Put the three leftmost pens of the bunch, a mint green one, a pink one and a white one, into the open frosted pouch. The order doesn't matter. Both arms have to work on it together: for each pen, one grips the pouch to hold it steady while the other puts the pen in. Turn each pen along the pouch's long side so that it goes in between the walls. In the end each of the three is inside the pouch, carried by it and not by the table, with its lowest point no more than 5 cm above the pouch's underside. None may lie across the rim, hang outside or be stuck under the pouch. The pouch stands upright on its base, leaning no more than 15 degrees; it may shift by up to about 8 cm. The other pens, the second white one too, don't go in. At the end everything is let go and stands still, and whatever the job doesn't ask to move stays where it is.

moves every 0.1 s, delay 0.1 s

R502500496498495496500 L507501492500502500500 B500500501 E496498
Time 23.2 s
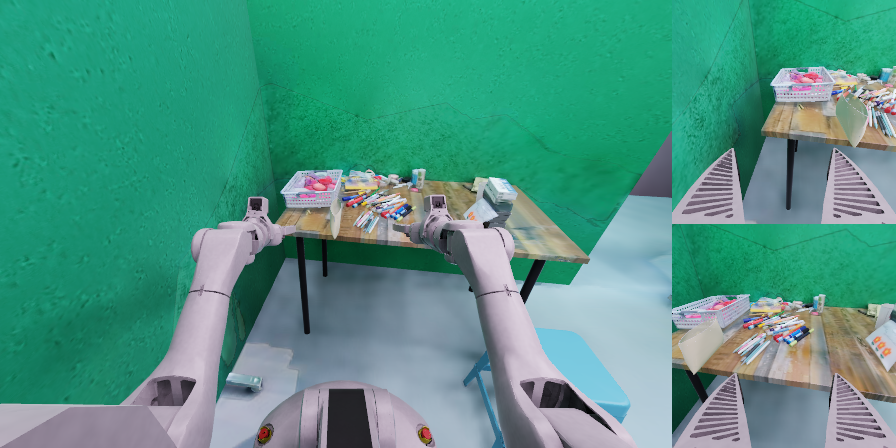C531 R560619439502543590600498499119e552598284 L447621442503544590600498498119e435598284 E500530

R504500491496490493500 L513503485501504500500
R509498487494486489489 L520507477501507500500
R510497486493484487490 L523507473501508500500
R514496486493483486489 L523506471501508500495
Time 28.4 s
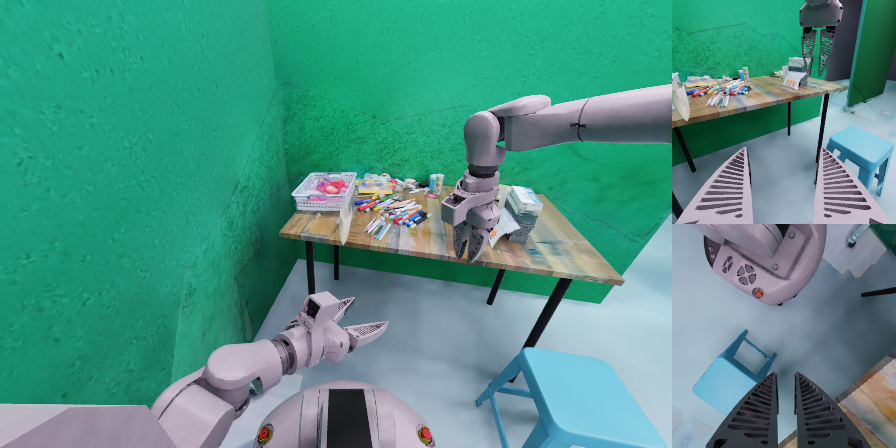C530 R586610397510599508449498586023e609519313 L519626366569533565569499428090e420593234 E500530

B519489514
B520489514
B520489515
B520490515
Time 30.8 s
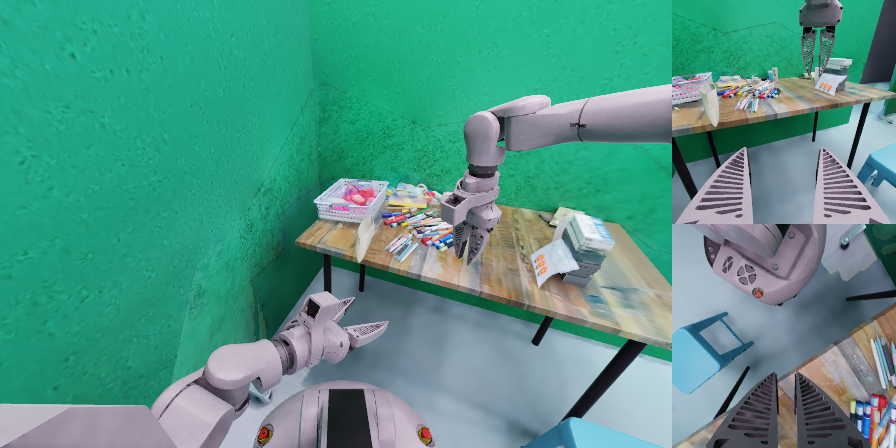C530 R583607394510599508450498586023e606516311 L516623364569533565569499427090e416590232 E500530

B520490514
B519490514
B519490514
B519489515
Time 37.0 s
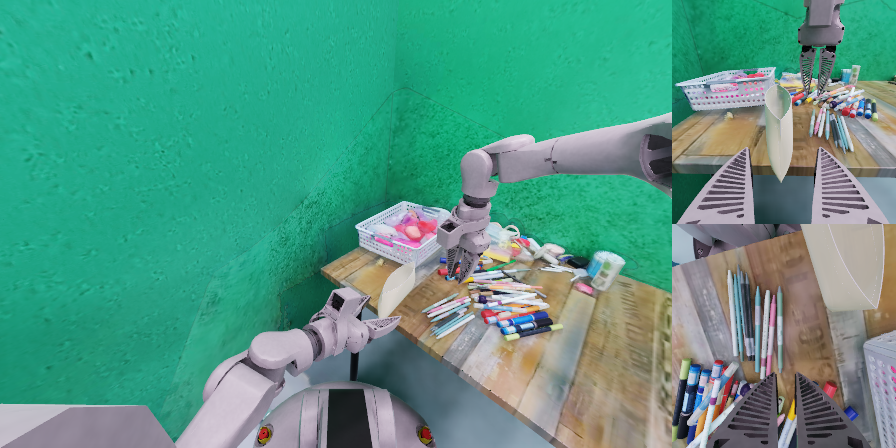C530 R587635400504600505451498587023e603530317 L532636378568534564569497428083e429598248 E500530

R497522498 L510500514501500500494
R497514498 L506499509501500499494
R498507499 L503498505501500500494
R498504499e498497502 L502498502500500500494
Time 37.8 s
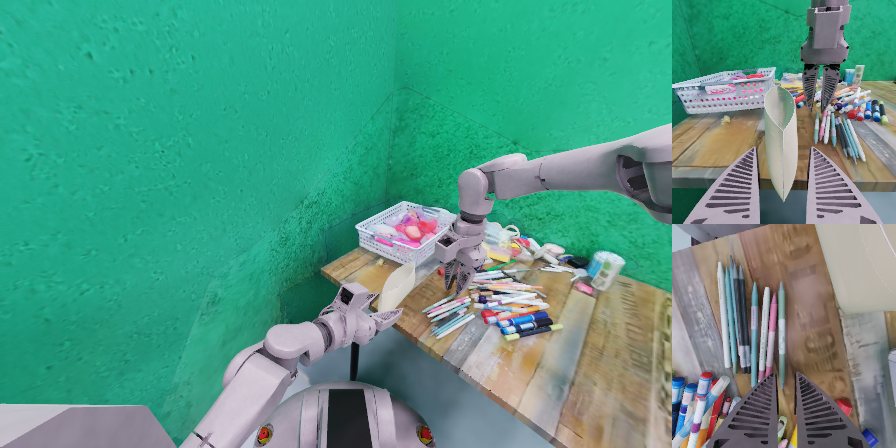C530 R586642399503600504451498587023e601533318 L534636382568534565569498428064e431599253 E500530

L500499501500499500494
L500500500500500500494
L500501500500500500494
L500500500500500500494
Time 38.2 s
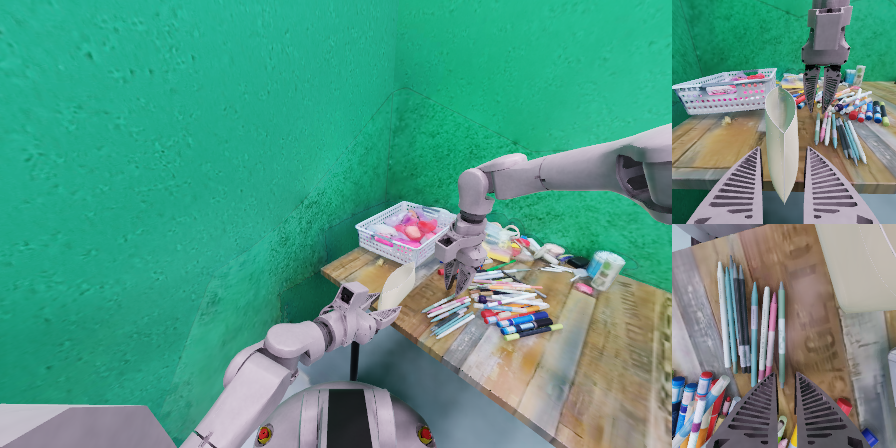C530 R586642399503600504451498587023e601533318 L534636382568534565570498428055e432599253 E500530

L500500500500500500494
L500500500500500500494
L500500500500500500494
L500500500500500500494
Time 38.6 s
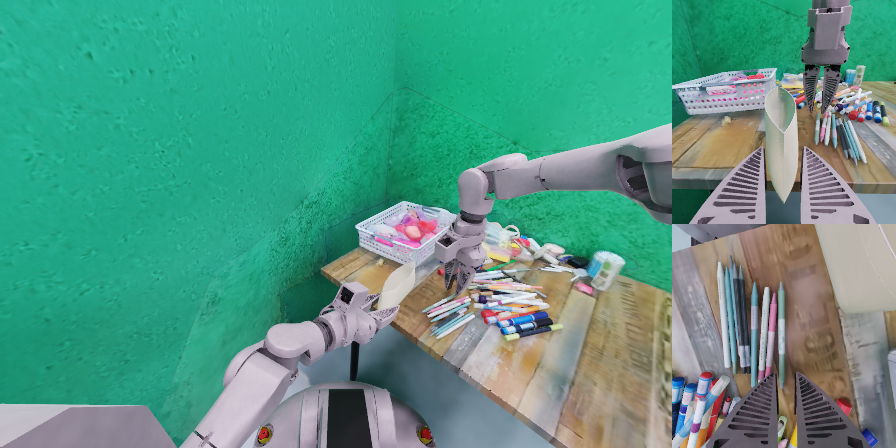C530 R586642399503600504451498587023e601533318 L534636382568534565570498428046e432599253 E500530

L500500500500500500494
L500500500500500500495
L500500500500500500495
L500500500500500500507
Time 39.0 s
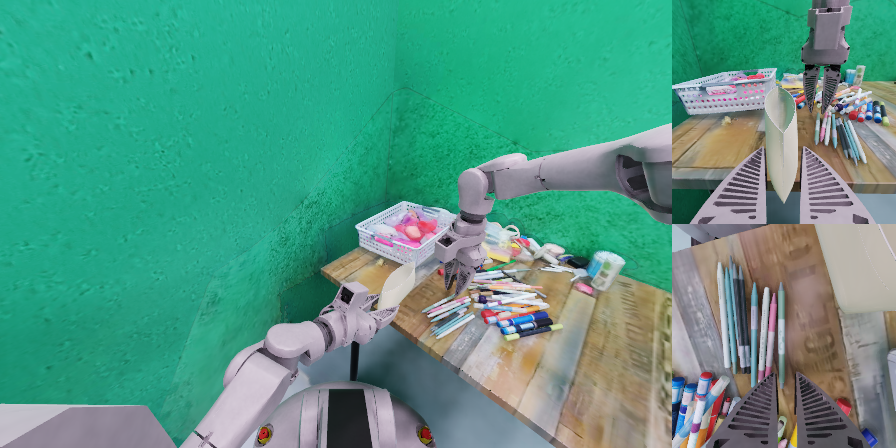C530 R586642399503600504451498587023e601533318 L534636382568534565570498428045e432599253 E500530

hold
hold
hold
R499503500
R499507500
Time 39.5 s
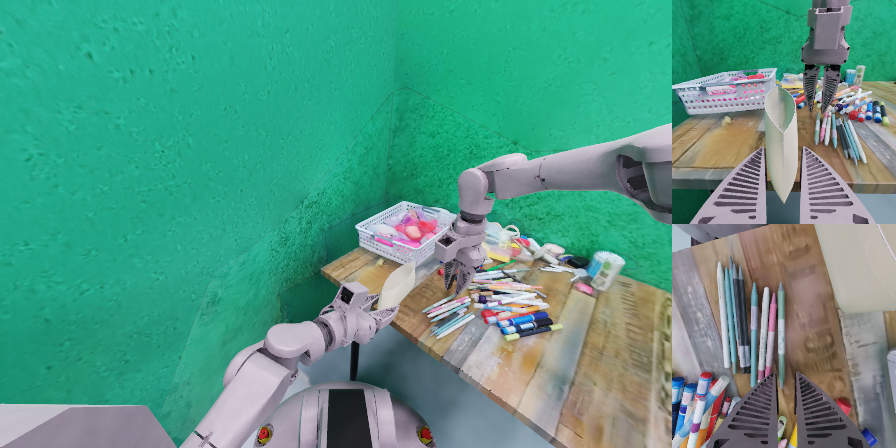C530 R586642400503600504451498587023e601533318 L534636382568534565570498428045e432599253 E500530

R500508499
R500508497
R500507497
R500506497
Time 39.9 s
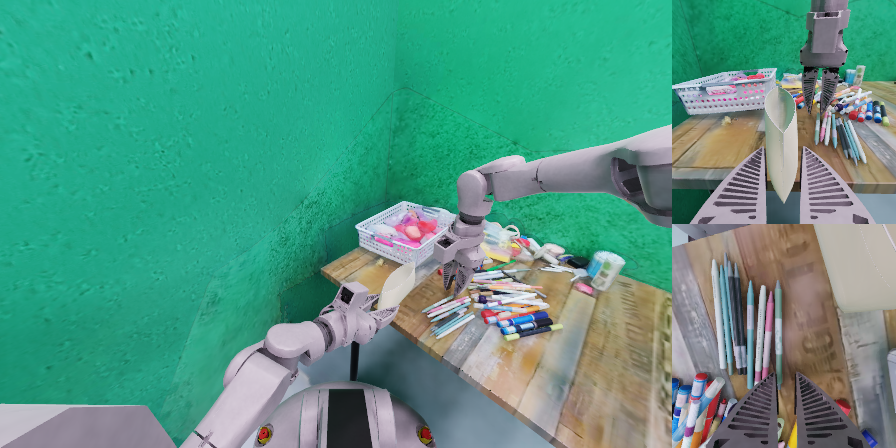C530 R586643400503600504451497587023e600534318 L534636382568534565570498428045e432599253 E500530

R500506498
R501506498e496499503
R500506497e496498503
R499503500
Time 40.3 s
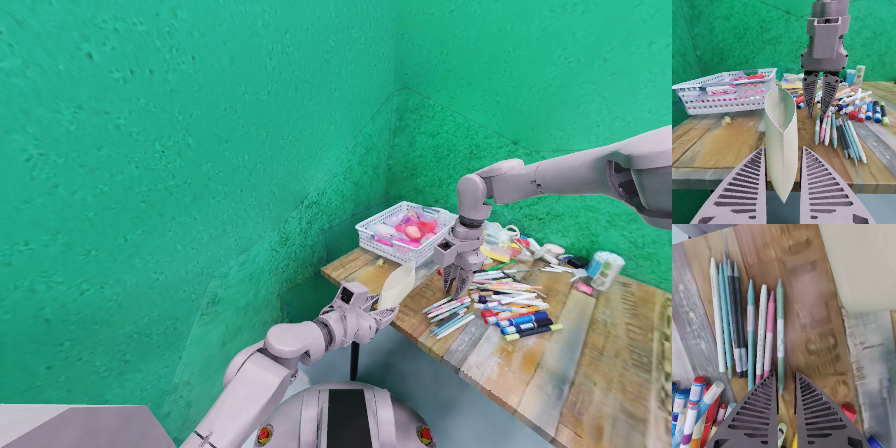C530 R586645399503600504451498587023e599534319 L534636382568534565570498428045e432599253 E500530

R500502500499499500478
R501502499499500500478
R500503496499500500494
R500503497499500500495
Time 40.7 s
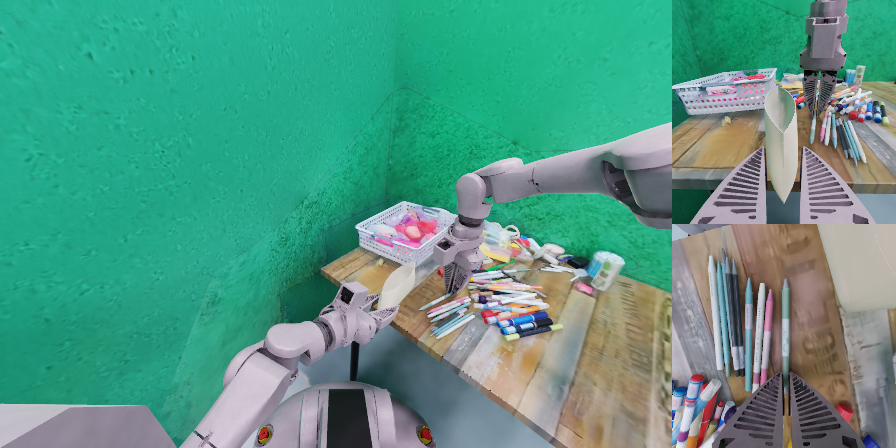C530 R586645400503600504450498587006e599534319 L534636382568534565570498428045e432599253 E500530

R500503497499500500495
R500497497
R500491497
R500480498
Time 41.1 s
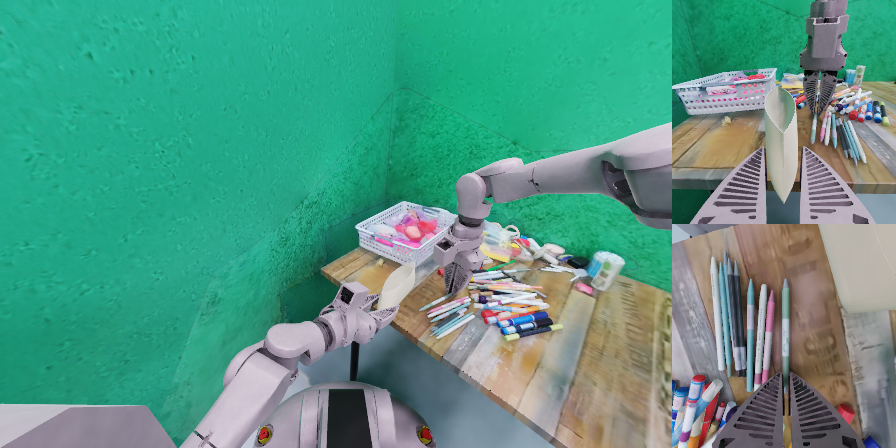C530 R586644399502600503450499586006e599533319 L534636382568534565570498428045e432599253 E500530

R501472501
R502481502
R502493502e502490500
R502499500e501494500
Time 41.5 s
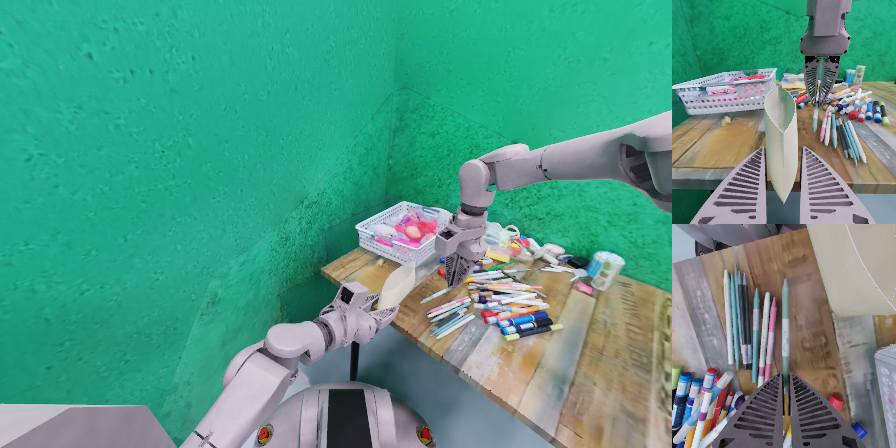C530 R586638398502600502451499587006e601529319 L534636382568534565570498428045e432599253 E500530

R501497503
R500498502
R500498502
hold
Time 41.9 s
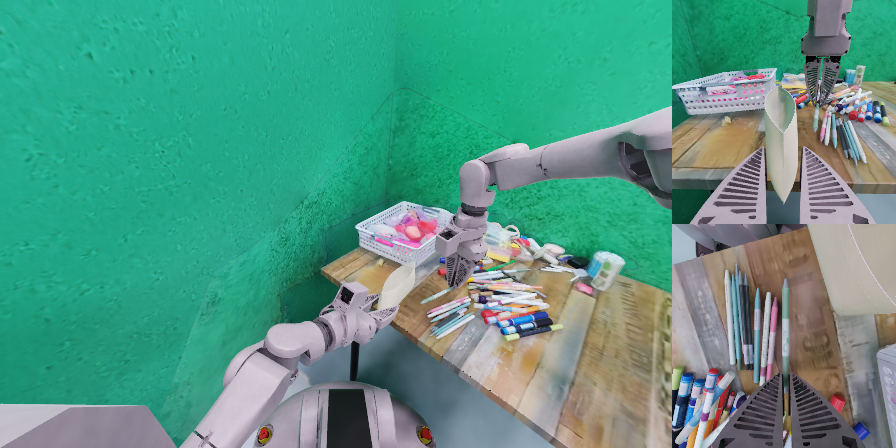C530 R586637399502600503450499587006e601527319 L534636382568534565570498428045e432599253 E500530

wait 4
R499485503503497499495
R497470506505494499495
R496457508513492500495
R495451509520491500495
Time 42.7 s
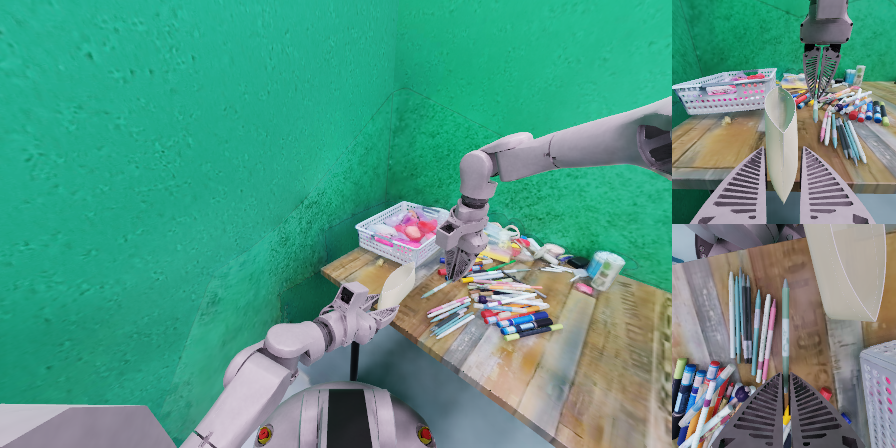C530 R584628401503599512443492582006e607520314 L534636383568534565570498428045e432599253 E500530

R490447507522491501495
R487449506522491502495
R481457504522490502495
R474462503521490503495
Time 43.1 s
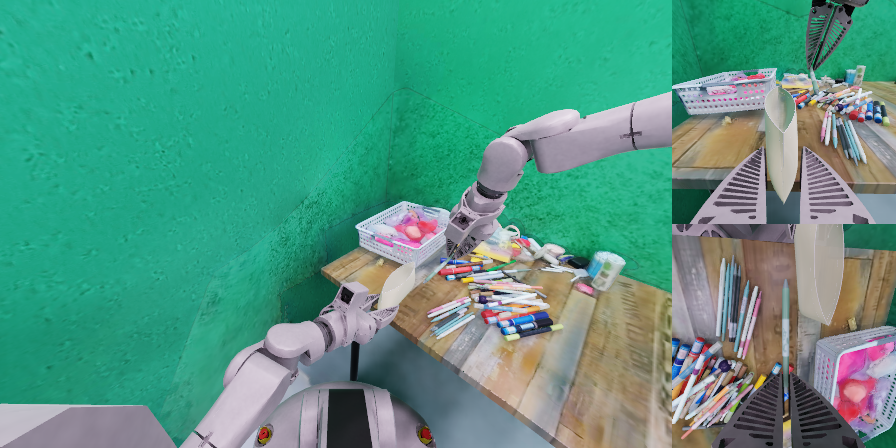C530 R579609404498590543431467565006e621510299 L534636382568534565570498428045e432599253 E500530

R467471501520489503495
R465478501520489503495
R462488498519488502495e512519477
R461493496519488500495e508519484
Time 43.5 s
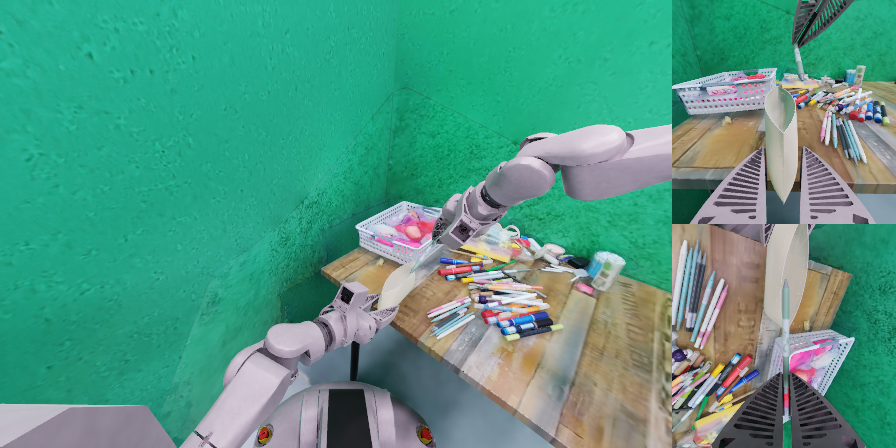C530 R564597406486572568422449538006e628513288 L534636382568534565570498428045e432599253 E500530

R466509487518490497495
R470517483519493495495
R476524479519494494495
R480529475518493493495
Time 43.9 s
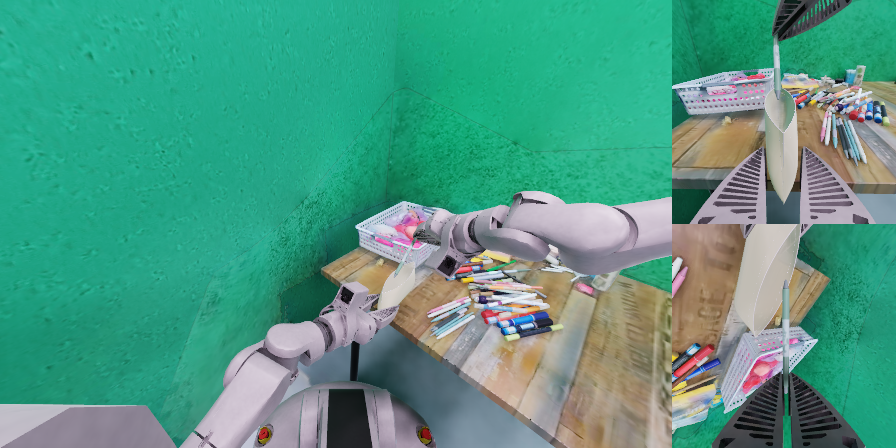C530 R552598403481549585415448510006e628521288 L534636382568534565570498428045e432599253 E500530

R485534475514494493495
R488536478511495494495
R492538482507497496495e492542505
R495539485503498497495e496543494
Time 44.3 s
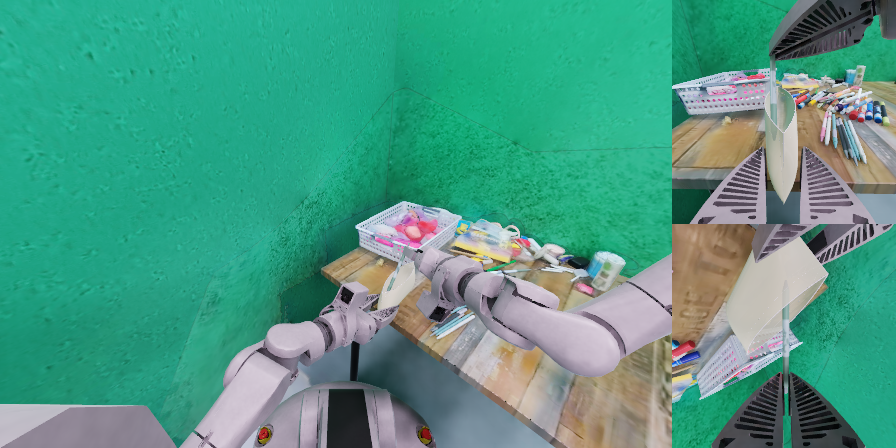C530 R545606397476531592411455492006e624531295 L534636383568534565570498428045e432599253 E500530

R502535487
R503526491
R500510497500500500516
R500504498500500500516e501507495
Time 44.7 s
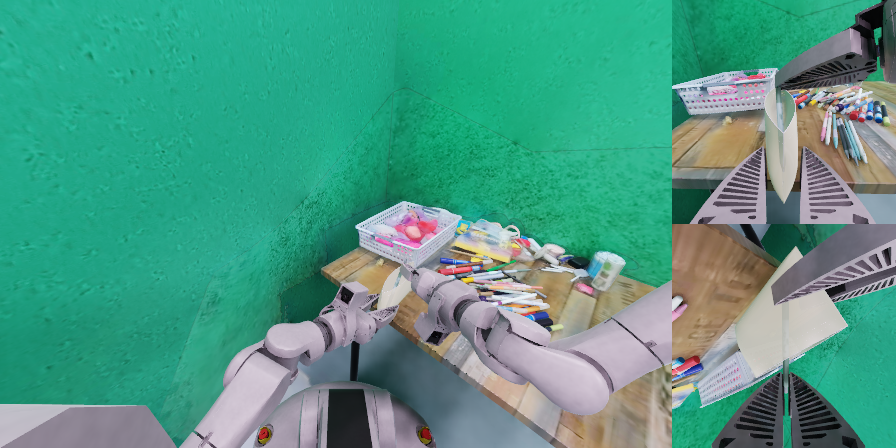C530 R546615394477532592410457492009e623540294 L534636383568534565570498428045e432599253 E500530

R500503499500500500512e502505495
R502506497
R501504497
R500503498
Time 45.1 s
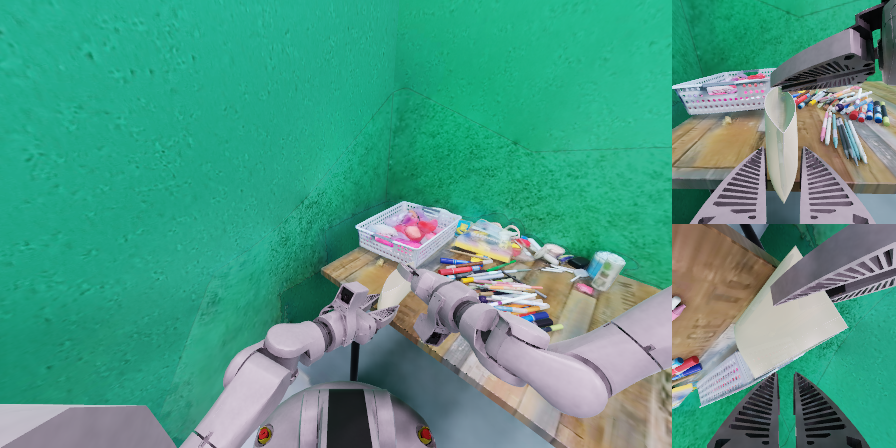C530 R546615394476531592410457492020e624541293 L534636383568534565570498428045e432599253 E500530

R500503498
R500503498
hold
hold
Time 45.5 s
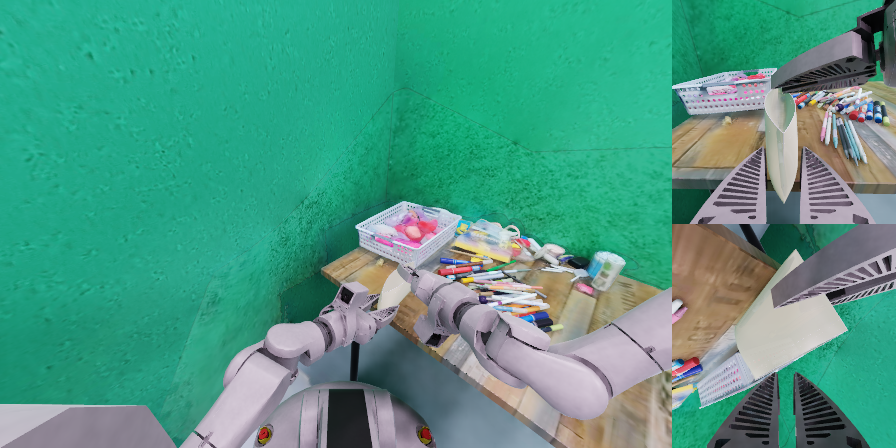C530 R546616393476532592410457492020e624540292 L534636382568534565570498428045e432599253 E500530

hold
R511496492497502501500
R522492484495504501500
R530490485488509503500
R533491490482514505500e518476465
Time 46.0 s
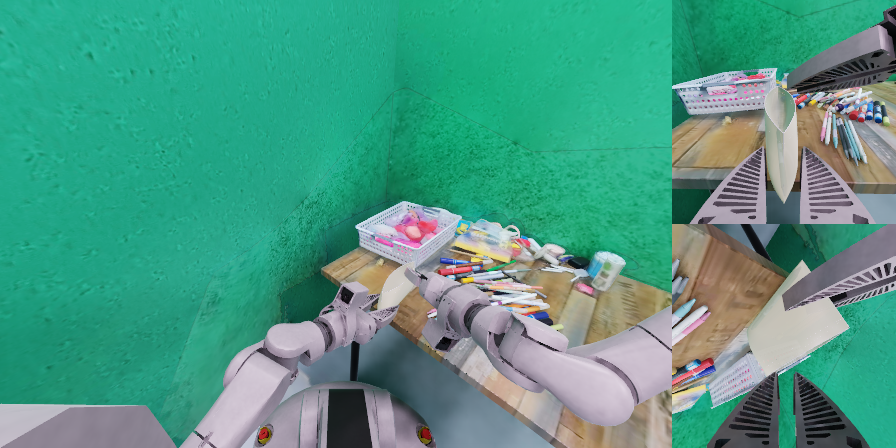C530 R554617387482542589411455503020e628536286 L534636382568534565570498428045e432599253 E500530

R531488499481514506500e513479471
R533493504480515505500
R529492513481514505500
R527496516481514505500
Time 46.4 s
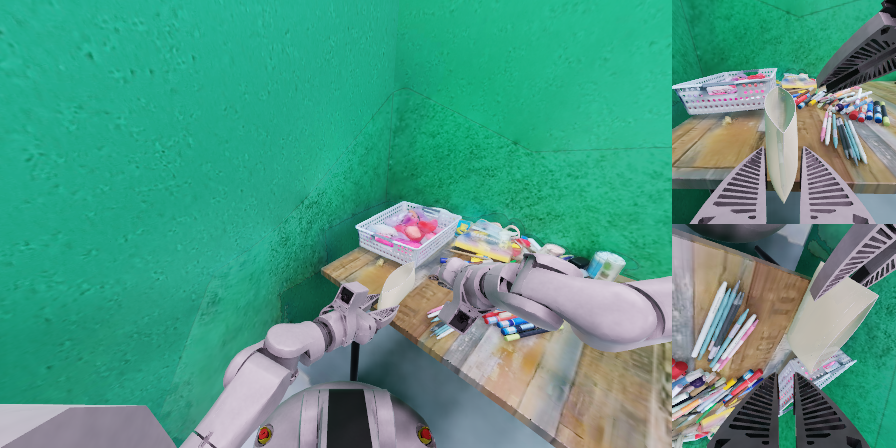C530 R567618386496568573418456537020e631528281 L534636382568534565570498428045e432599253 E500530

R529501517481514505500
R529504517480514504500
R530506517479514504500
R528507517480513504500
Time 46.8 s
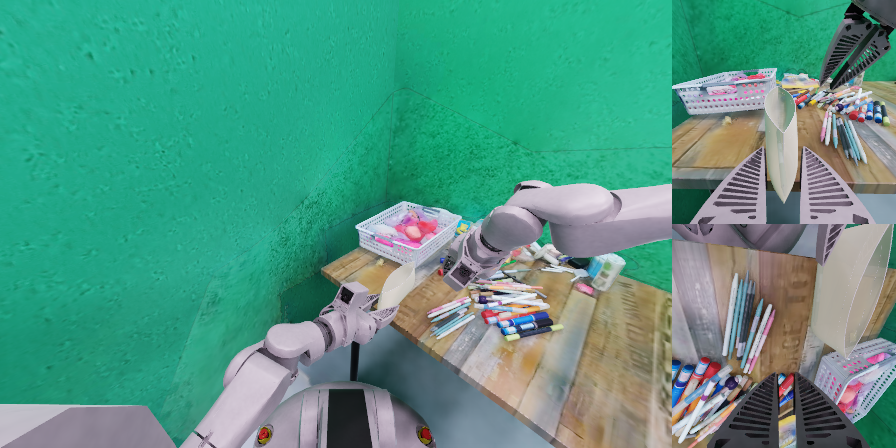C530 R580620392504587548433467566020e627522290 L534636382568534565570498428045e432599253 E500530

R526514514480514504500
R525521511478514504500
R519528508478514504500
R512532506478514504500
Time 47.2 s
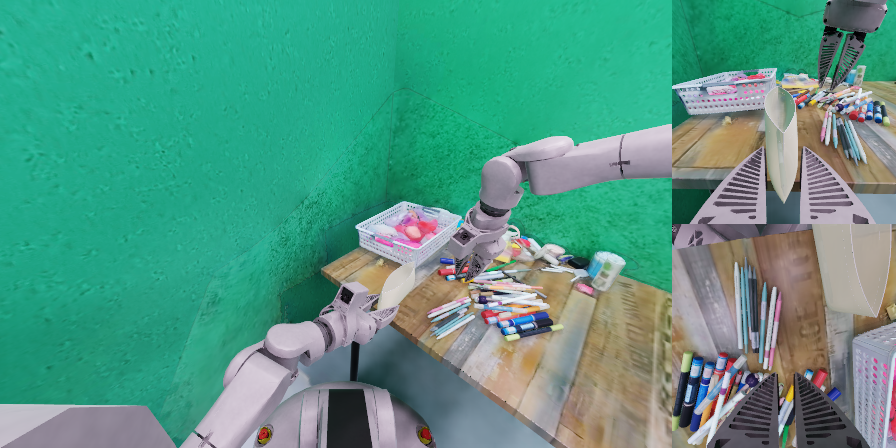C530 R590627397505598519452486586020e617522305 L534636382568534565570498428045e432599253 E500530

R505536502485508503500
R500538500492504502500e470527521
R498530497496502501500
R498520498
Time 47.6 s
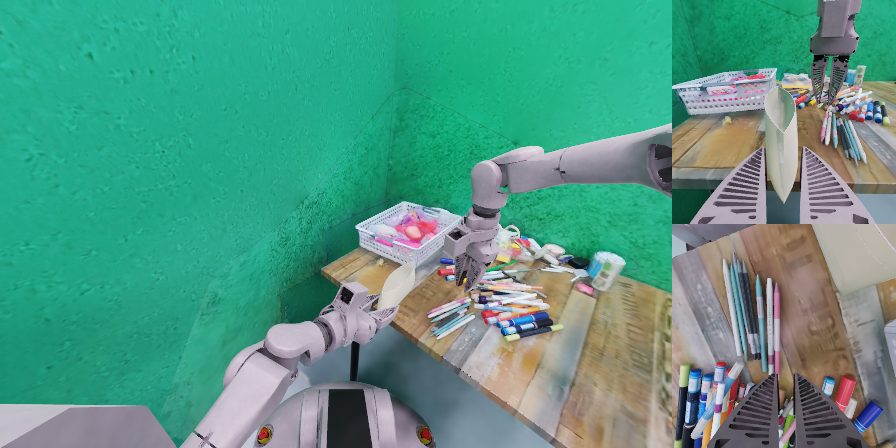C530 R592639398503600504459498591020e605530316 L534636382568534565570498428045e432599253 E500530

R498510499
R498504499
R498501500
R498501499
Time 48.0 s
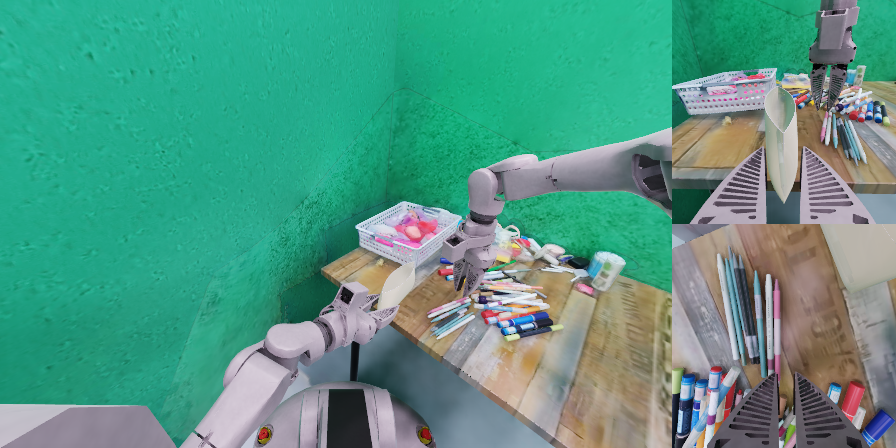C530 R592641398504600504459498591020e604532316 L534636382568534565570498428045e432599253 E500530

hold
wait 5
R501502500
R501504500
R501506499
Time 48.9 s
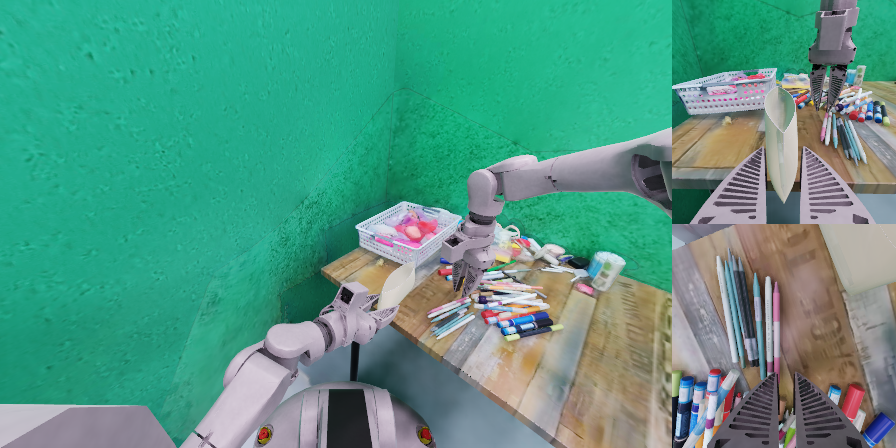C530 R591642397503600504459498591020e604532316 L534636382568534565570498428045e432599253 E500530

R502506499
R501504499
R501502499
R499501503
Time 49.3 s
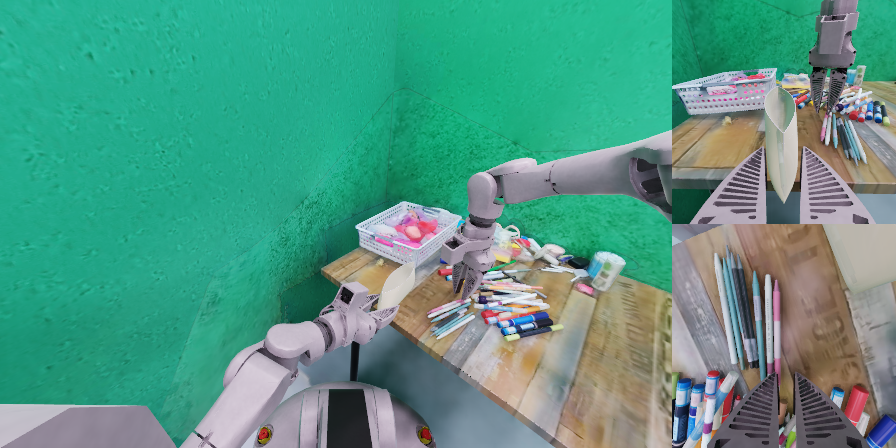C530 R591644397503600504460498591020e603533317 L534636382568534565570498428045e432599253 E500530

R498501506
R495501508
R493501509e484503509
R494501505e489500507
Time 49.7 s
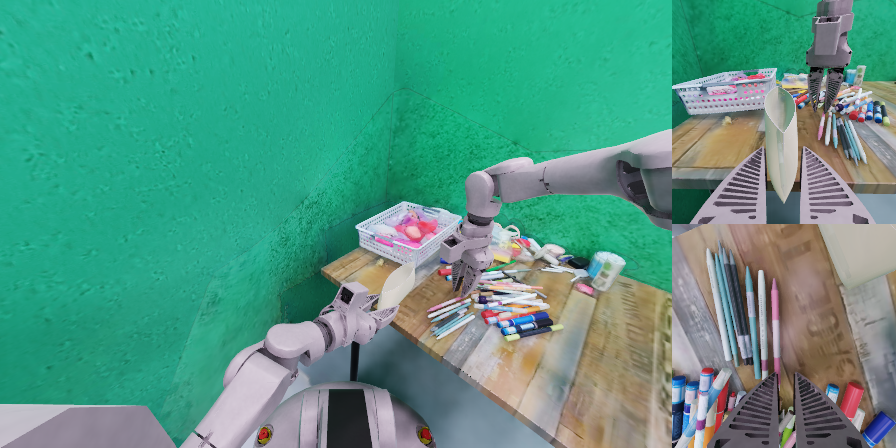C530 R591644400503600503461498592020e601534318 L534636382568534565570498428045e432599253 E500530

R496497504
R496495503
R498496499
R500497496
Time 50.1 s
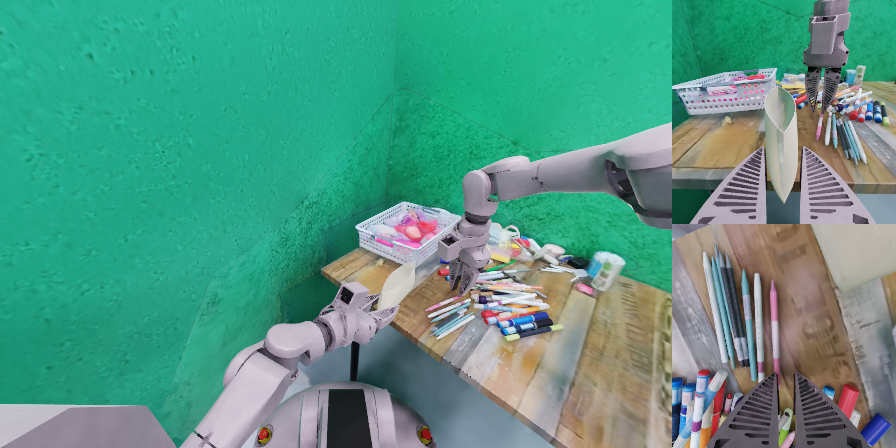C530 R590643400503600503459498591020e600533319 L534636383568534565570498428045e432599253 E500530

R504496496
R505496497
R505497498
R504497500e501492501
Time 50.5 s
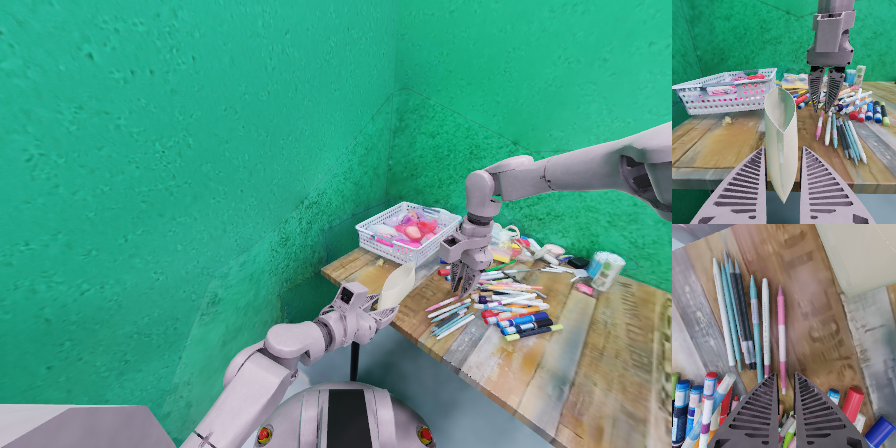C530 R590643398502600503459498591020e602531318 L534636383568534565570498428045e432599253 E500530

R503498502e498494502
R497495505
R498497503
R499498502
